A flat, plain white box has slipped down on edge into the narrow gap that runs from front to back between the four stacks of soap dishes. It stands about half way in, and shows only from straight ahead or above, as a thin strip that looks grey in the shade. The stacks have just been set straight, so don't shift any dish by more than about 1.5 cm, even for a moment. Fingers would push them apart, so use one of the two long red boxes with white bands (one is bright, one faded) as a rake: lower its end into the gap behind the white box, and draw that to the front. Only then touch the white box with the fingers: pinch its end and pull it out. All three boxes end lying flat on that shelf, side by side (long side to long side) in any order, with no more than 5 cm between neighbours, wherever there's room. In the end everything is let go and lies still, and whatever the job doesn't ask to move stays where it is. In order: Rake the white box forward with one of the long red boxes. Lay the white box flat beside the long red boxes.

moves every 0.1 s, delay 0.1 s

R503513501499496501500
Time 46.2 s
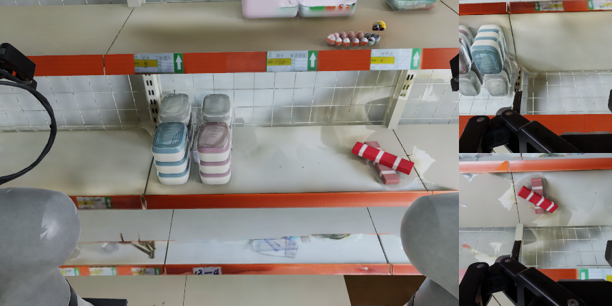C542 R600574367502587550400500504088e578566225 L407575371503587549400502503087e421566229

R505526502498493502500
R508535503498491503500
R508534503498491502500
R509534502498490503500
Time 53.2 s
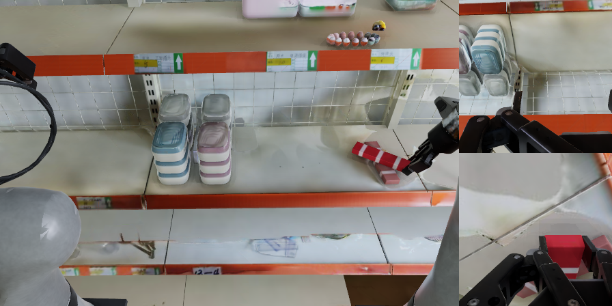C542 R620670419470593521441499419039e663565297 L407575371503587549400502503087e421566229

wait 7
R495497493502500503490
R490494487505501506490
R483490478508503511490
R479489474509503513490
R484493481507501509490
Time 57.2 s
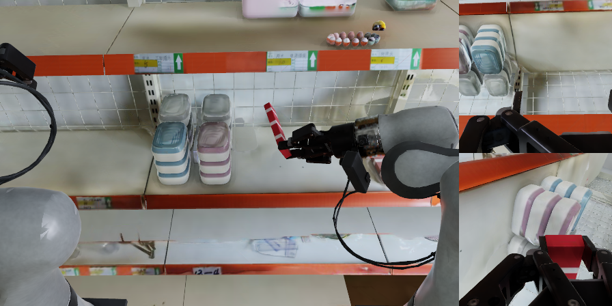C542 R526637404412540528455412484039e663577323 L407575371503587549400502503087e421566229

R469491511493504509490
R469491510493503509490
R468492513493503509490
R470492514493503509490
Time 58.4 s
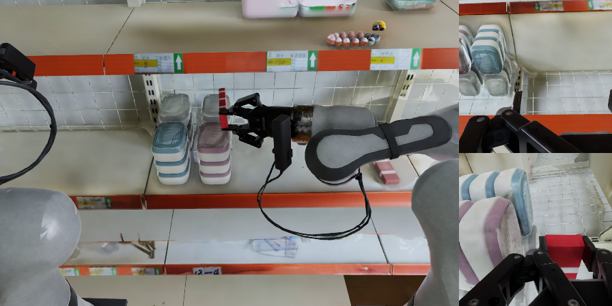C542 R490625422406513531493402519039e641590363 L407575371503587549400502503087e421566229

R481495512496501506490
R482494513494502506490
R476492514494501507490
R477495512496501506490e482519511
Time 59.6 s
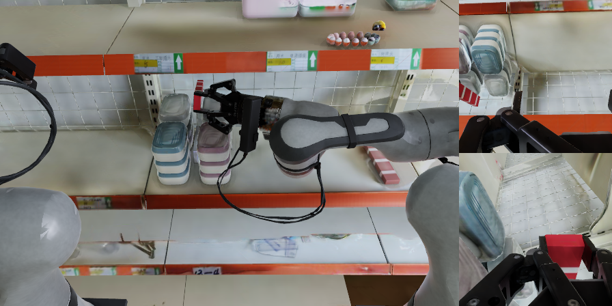C542 R476620432406501533510406531039e628603371 L407575371503587549400502503087e421566229

R493499502e491498506
R496500501
R499502500
hold
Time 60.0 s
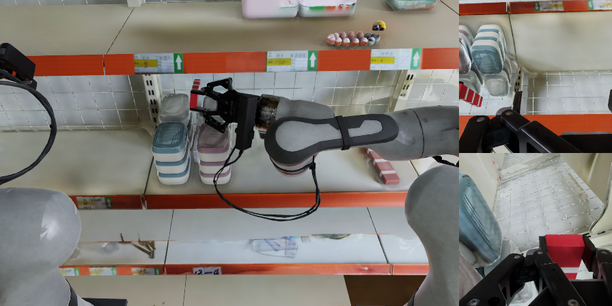C542 R474619433406500533511406532039e626604372 L407575371503587549400502503087e421566229

R499501499
R498501498
R498501498
R499502499
R499502499
R499502499
R499501499
R499501499
R499501499
R499501499
R499501499
R499501499
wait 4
R498503503496499500490 L507504501
R496505506491499499490 L514509502
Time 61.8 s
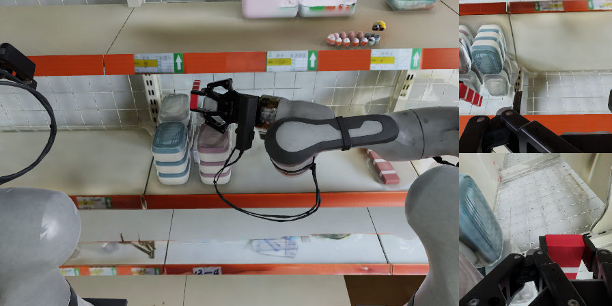C542 R474620432405501533511407534039e626604372 L408576371503587549400502503087e421567229

R498510515486498499490 L525515504500498500500
R499512520483498499490 L530517504
R501510516490499500490 L521511503
R501508513490499500490 L520511503500499500500
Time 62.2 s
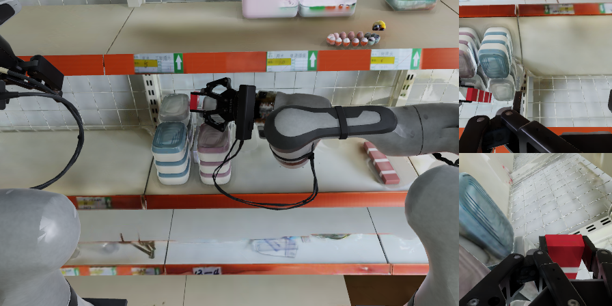C542 R474625439405508530509415552039e626604372 L417582373502587549400501502087e420569229

R499509513485498501490 L525514503500498500500e498504499
R501506514489498499490 L521513503e498504499
R501504513489498500490 L520512504501498501500
R499507510484498500490 L524513503
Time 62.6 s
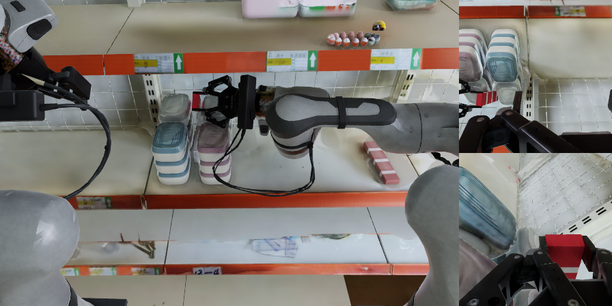C542 R473628443404513526508426567039e626605372 L425586373501587548400501499087e421571228

R500505511489499500490 L522512503
R499503512490499500490 L518513504
R498507510485498500490 L519515505500498501500e606539514
R500506511489498499490 L516514505500498502500e573531513
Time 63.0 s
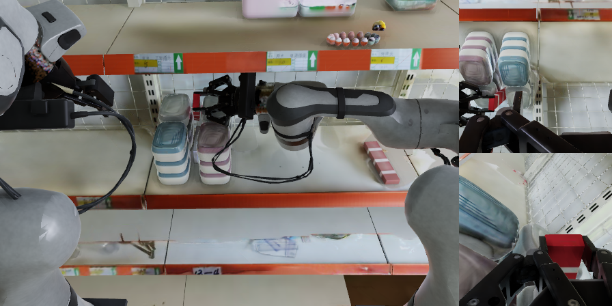C542 R473632447404517521507441580039e625604373 L434592374500588548400501498087e434575230

R500501498494499500490 L522515506
R498502483495500500490 L531516501499503499500
R500502486496500500490e504486501 L522516501e487502494
R503501485497500500490e506483500 L517513504e488491496
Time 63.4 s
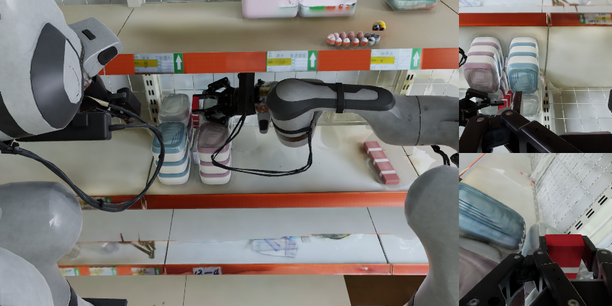C542 R473633444403519518506447585039e625602373 L443598376498588547400499498087e450582233

R502499480497500500490 L523517505498501499500
R500500482 L519515504e481478495
R502502482498500500490 L518513505499501501500e476466495
R502502479497500499490 L525518503498502500500
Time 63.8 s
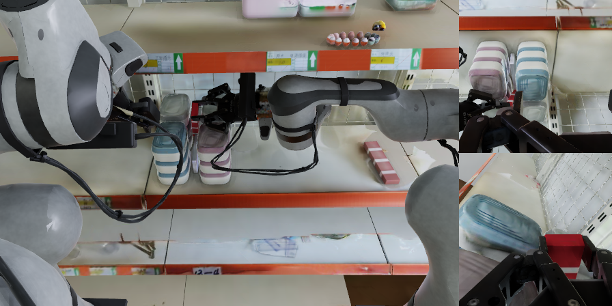C542 R473633438403519517505449586039e627598373 L450604378499589545400499500087e447578232

R501500481 L520515502
R502500481498500499490 L515514505499501501500e498478504
R501501479 L520518506498502501500e502470508
R502501481498500500490 L520516504498502500500
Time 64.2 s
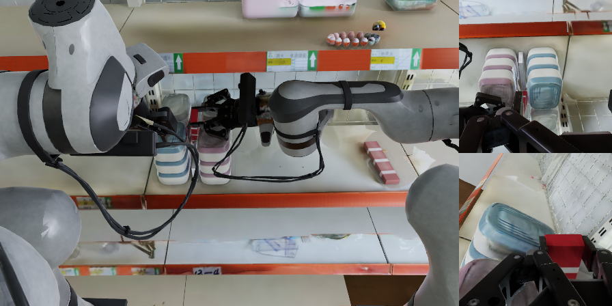C542 R473633429403520516504452588039e629596372 L459611378499591542400498502087e442567232

R503500486 L518515504498502500500
R502500488 L520519505497504501500
R501500490 L518516505498503501500
R501498497503501500490 L517515507498502501500
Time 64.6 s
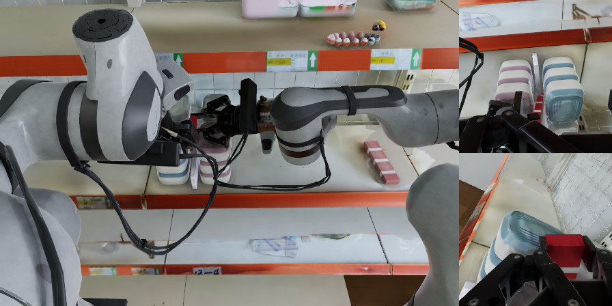C542 R473633423403520516505453588039e630595371 L466618380500592539400498506087e443557236

R501496503507501500490 L521519504498504501500
R501496501505501500490 L519517503498503500500e514489511
R500494501509502501490 L516515507498502500500e519490513
R500490503515502501490 L519520506498503500500
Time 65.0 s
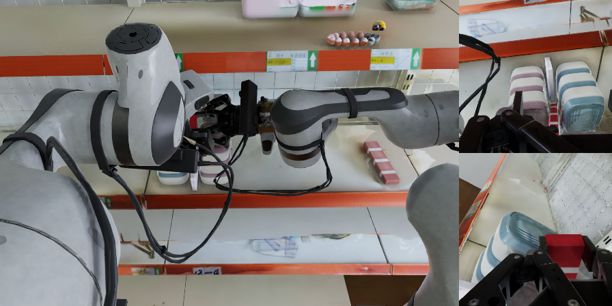C542 R473631425404518519506443582039e630597371 L472624381501593536401497511087e449550242

R500489502518503501490 L524527508
R500490502518503501490 L517527512500502500500
R500489503517503501490 L511527512501501500491
R499489503517502501490 L509528513503499500491
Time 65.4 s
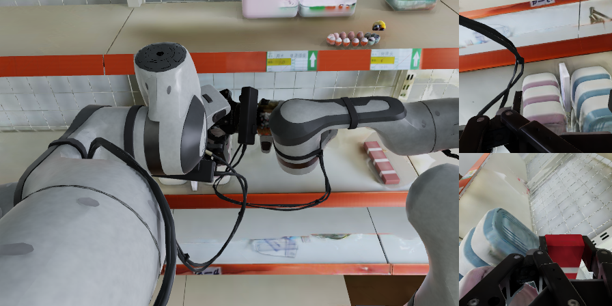C542 R473626426404510527510424564039e629600371 L480635384502594535401497513085e457546248

R500489504517503501490 L502529515506498499485
R500489504517503501490 L499529516507498499492
R499490503518503501490 L492530517508497498484
R499490504516502501490 L491528517508496498491
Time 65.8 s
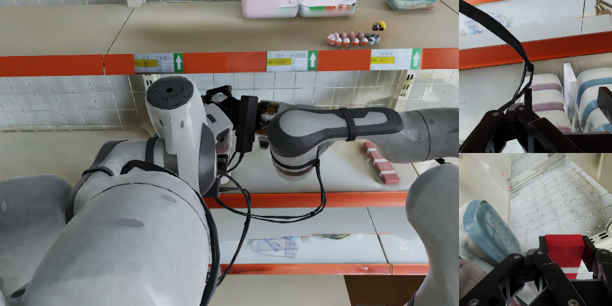C542 R473621427405502532512410541039e628605371 L479647390501590543400497509068e466547255

R500494503510502501490 L493519512506497499493e520515508
R500497502506501500490 L496515510505498499490e517518504
R500497501505501500490e497495504 L496513509505498499490
R500496501504501500490e496495504 L493515509505497499492
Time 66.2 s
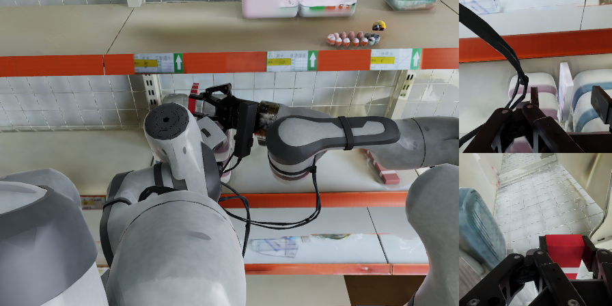C542 R473619428406497533513405530039e627608370 L476654394501586550400498504050e474552258

R500499501503501500490 L496512509504498499500
R500498501503500500490 L499508506503499499500
R501498501 L498507504503499500495
Re497492504 L498506504502499500495
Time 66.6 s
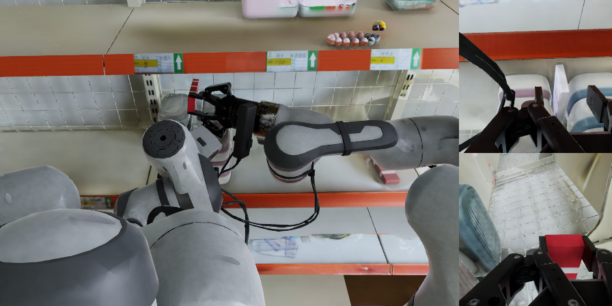C542 R473618428406496533514404526039e626607371 L474658397500584554400499502049e478558259

Re496487506 L498506505502499500500
L498506505502499500500
L499507505502499499500
L498505504
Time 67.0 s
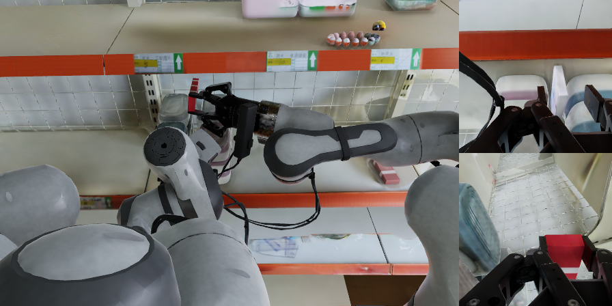C542 R473618428406496533513404526039e625605372 L473660398500583556400500500045e480562259

L499503502
Re498496502
Re498496502
hold
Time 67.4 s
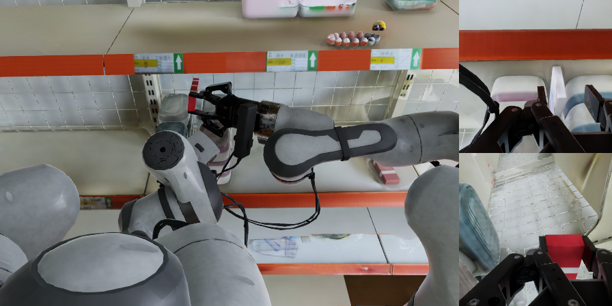C542 R474618428406496533514404526039e625605372 L473661399500582557400500500045e481563259

hold
hold
hold
hold
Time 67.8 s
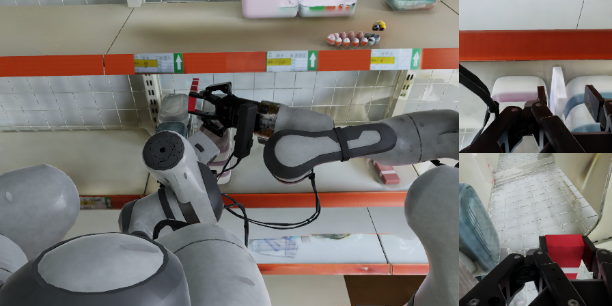C542 R473618428406496533514404526039e625605372 L473661399500582557400500500045e481563259

hold
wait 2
R511503494502500498490
R522506488505500496490
R533508482507501494490 L500501502
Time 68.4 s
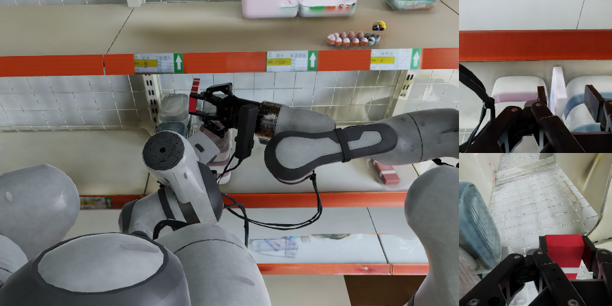C542 R477620426406497533511403522039e628602371 L473661399500582557400500500045e481564260

R535507481507500494490 L500503504
R532507481507500494490 L500504506
R521504488504500496490 L499503505
R522506487504500496490 L500504506501499500492
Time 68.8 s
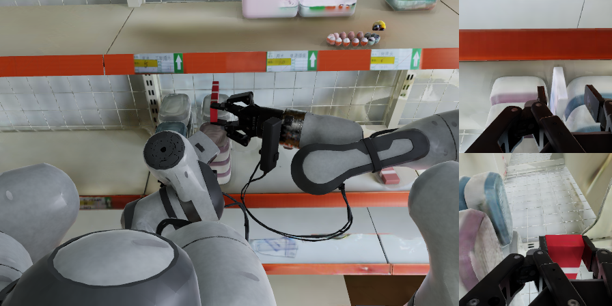C542 R490623420406502534503401514039e638596364 L473662401500582557400500500045e482565261

R524505485507500495490e523496478 L500505507501499500492
R533508482507500494490e531497468 L500507510501499501494
R525504485504500496490 L499505508
R523505487504500495490 L500505507500500500496
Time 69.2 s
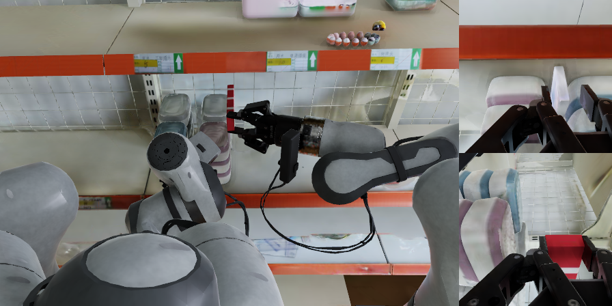C542 R501625414406505535496400505039e647593356 L473665404498582557400499498037e485569263

R523508488506500493490 L500505508
R530508485506500492490e525493464 L499507510
R535508485505500491490e530495454 L500506510500499500500
R534510485505500490490 L500505508
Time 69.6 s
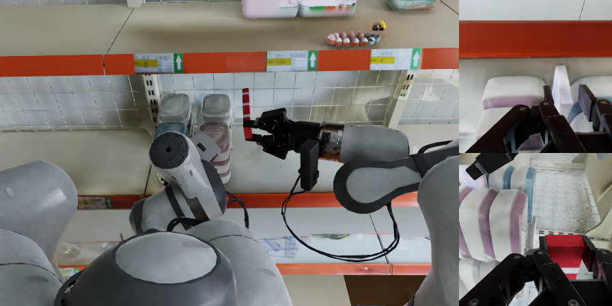C542 R511629410407513536485401497039e654588346 L472667407499582557400500498033e488572266

R528509489504500491490 L501503505
R525510492504499490490e512481471 L499502503501500501467
R528511493503499488490 L500501501501500500467
R528511496502501489490 L500500500500500500470
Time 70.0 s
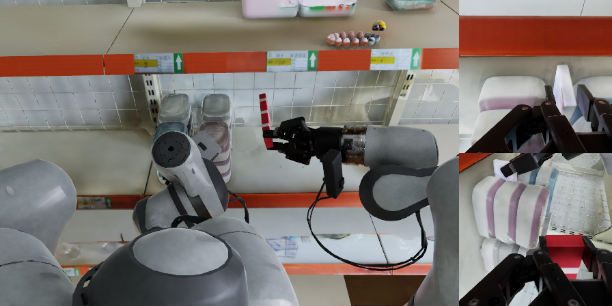C542 R524634407410525536470405491039e660581333 L472668408498582558400500498019e489573267

R527509496501501488490 L500499499500500500480
R524511497502499486490e498463485 L500499500500500500490
R521510501501500489490e499474486 L500499500500500500491
R523509499500501489490e493464490 L500499500500500500491
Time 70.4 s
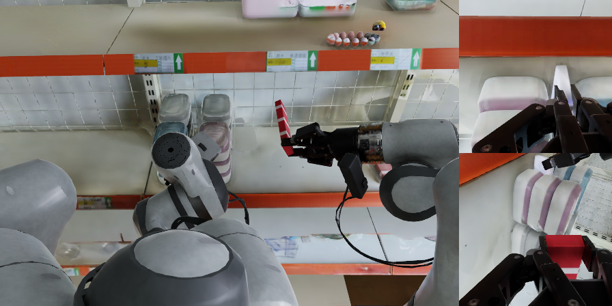C542 R535639406417540538453412489039e660567326 L472668408498582558400500498009e489574267

R524513499501500486490
R521511503500501487490
R519508502500501488490e476453508
R522514501500500486490e471453509
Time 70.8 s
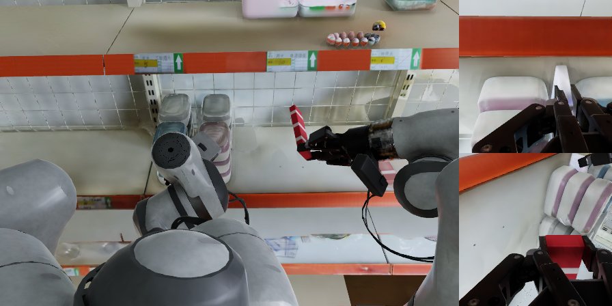C542 R543643406425554539438422489039e654550324 L472668408498582558400500498009e489574267

R523512502500501489490
R520510501500501489490 L500495499
R524515500500501486490e463461510 L500491498
R522511502501501487490 L501492497
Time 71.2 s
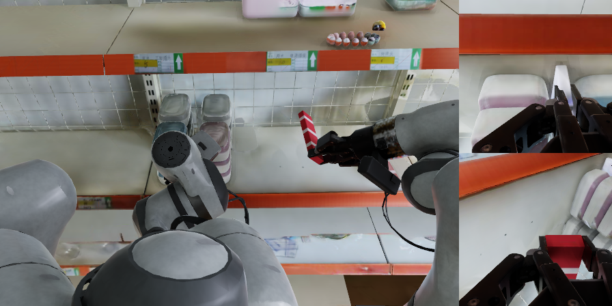C542 R556650408439568540423437490039e643536328 L472666408498581558400499498009e488572266

R517509500500501488490 L501493488
R525516500500501487490 L500491481500501500491
R525513502501501488490 L500492483
R516510500500500489490 L500495476
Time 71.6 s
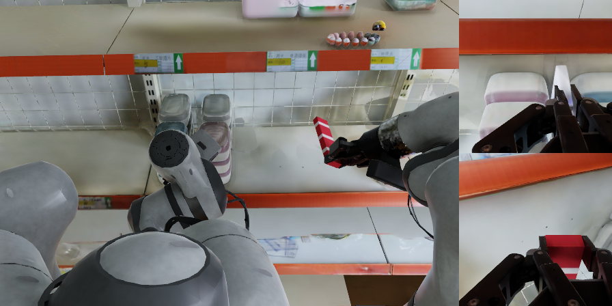C542 R564653409453577542413452490039e627523331 L473663402500582558400500499009e484568262

R523516500499501487490 L500499471
R526514501500501488490 L500499471
R519513499500501488490 L500497469
R526516499500501486490 L498498470
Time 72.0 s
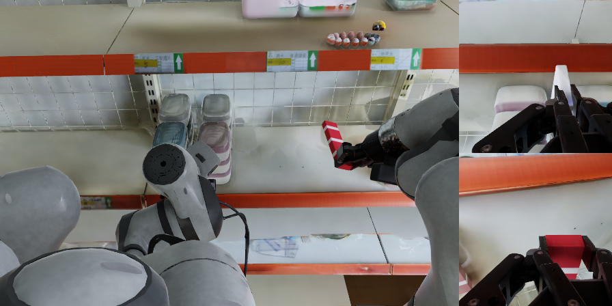C542 R573658409466584542406467491039e613517335 L473662392500582558400500499009e475561254

R524514500501501487490 L500499473
R516512499500501490490 L500498479
R520513498499501490490 L498500487
R520512498499501490490 L499500490
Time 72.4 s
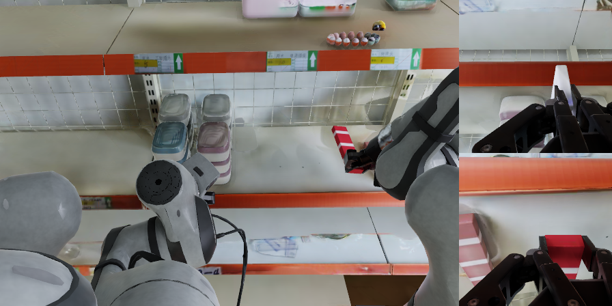C542 R583663411482588543402484492039e604516339 L473662383499582558400500499009e467555251

R513509497499500492490e494502507 L500500491
R510508497499500494490e502503505 L500499493
R510508497499501496490 L499500496e500490506
R506507497500500497490 Le502490508
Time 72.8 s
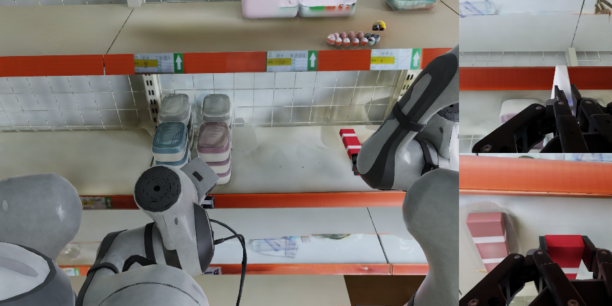C542 R587665411490590543401493493039e601516341 L473662380499582558400500499009e466552251

R506506497500500496490
R508507497499500496490
R507508497498500496490e503505507
R507507498499500497490e506505506
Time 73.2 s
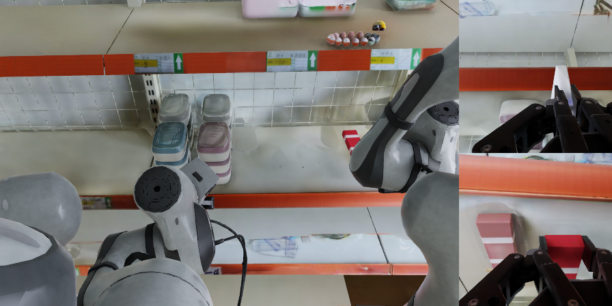C542 R589666411495590544400498493039e600517344 L473662380499582558400500499009e466550252

R505506497 Le503495506
R500504496 Le503495506
R500503496
R500503496
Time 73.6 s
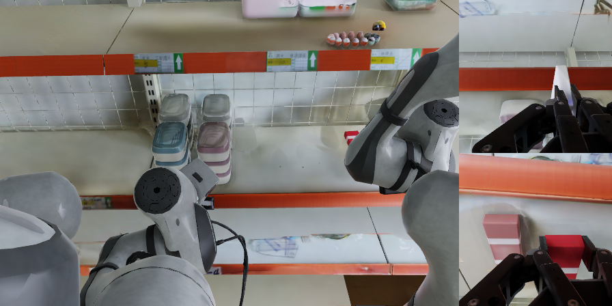C542 R591667411496590544400500493039e601518345 L473662380499582558400500499009e466549253

R500503496
R500503496
R500503496
R500503496
R500502497
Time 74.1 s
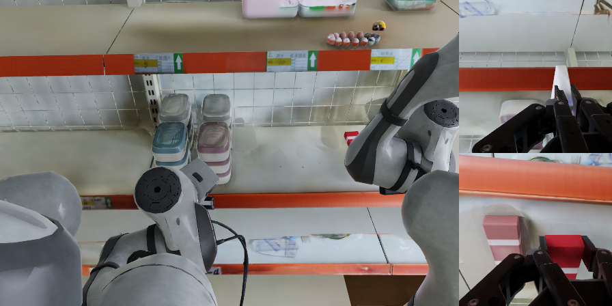C542 R591667411496590544400500493039e601518345 L473662380499582558400500499009e467549253

hold
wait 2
R501505501497500499490 L510500500500501496491
R502508503496500499490 L521500500500501492491
R502508506496501499490 L532499500500501489491
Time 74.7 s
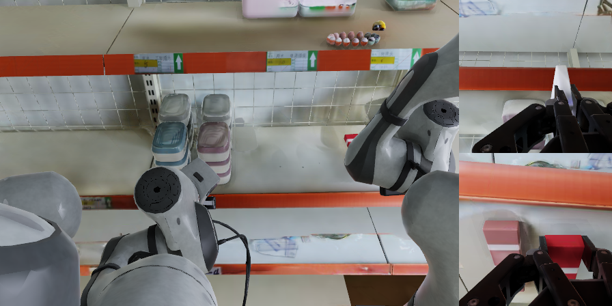C542 R591669411497591541400500493039e601519345 L477662380504582558400505499009e466550252

R502508505496501499490 L535499501500500488491
R503507503497500499490e505504505 L529499501500500489491
R501506504497500500490e505504505 L528500502500501489491
R503507503497500500490 L531500501500501488491
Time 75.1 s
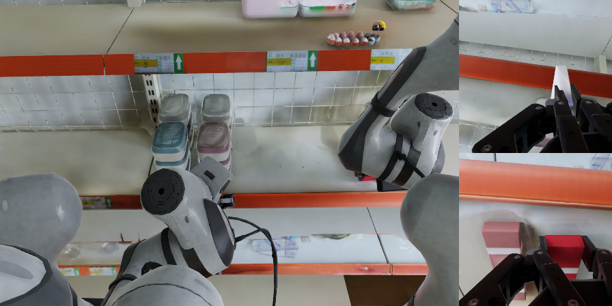C542 R592672412498593537400500493039e599519347 L490662380517580557402521499009e466554249

R501506503497500500490 L530499500500501489491
R499503502 L529499501501500490491
L532499501500500488491
L530499502501501489491
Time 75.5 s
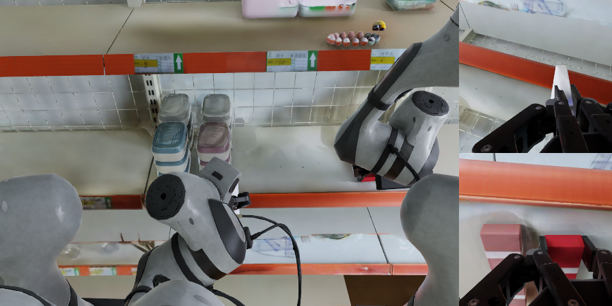C542 R592673413498594534400500493039e600520349 L504661379530576557407538499009e466560247

R501500500500500499518e507503501 L527500506500501490491
R500500500500500500518e508503501 L531500509500500490491
R500500501500500500518 L530500509500500491491e508525499
R500500500500500500512 L526501515501500492491e511529501
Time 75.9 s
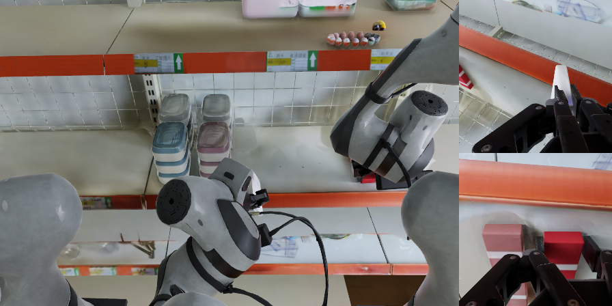C542 R592673413498594534400501493054e601521349 L516661382541571557414550500009e469568246

L526502517500500492491
L527502517500500492491
L527502521500499493491e517525510
L528500522500500492491e515529510
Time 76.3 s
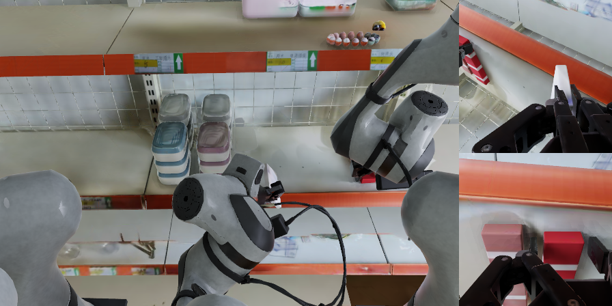C542 R592673413499594534400501493057e601521349 L526661388548566558420560499009e474577249

L527501519500500493491
R500495494501500501500 L526502520500500493491
R501489490502500501500 L528501522500499492491
R501487487 L528501522501500492491
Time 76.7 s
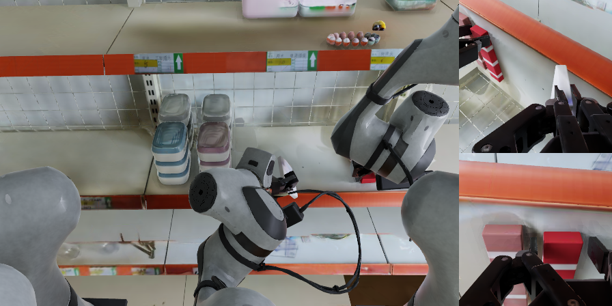C542 R592671411498593536400500494057e602519346 L538661396555560558427568498009e480585254

R508487487502499501509 L527502521501500494491
R514486486502499501509e513490475 L529502519500500495491
R520486485502500501506 L529501518500499495491e516502522
R521488487501500500514 L528501520501498496491e517499525
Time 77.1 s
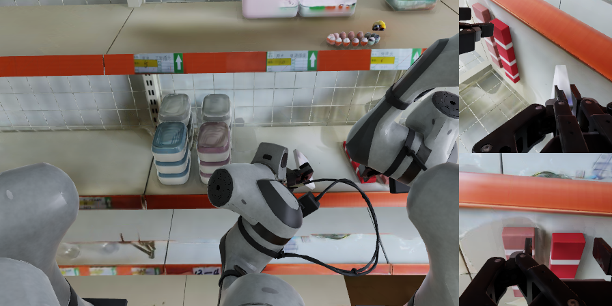C542 R598666405498592538400501494067e605515337 L549662404560555558433574498009e486590262

R522489490500499501514 L530502519501498497491
R525491490500499501514 L529503516
R522493491500500501515 L529504516500498499491
R513495494500500500507 L528504515
